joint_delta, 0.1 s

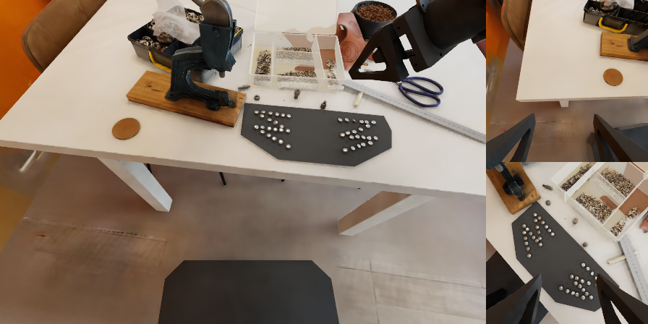R joints -69 55 63 -126 -79 -27 74, 514 -172 172, 41 34 -84, 64 -77 0, 60. L joints -31 -57 54 123 77 -3 -72, 409 450 179, 73 -13 -67, -17 -99 1, 64. Torso joints 140. Base. Camera 218 23 383, 50 0 -87, 0 -100 0

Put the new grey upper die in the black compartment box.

R500500500500500500500501 L500500500500500500500499 B510498501
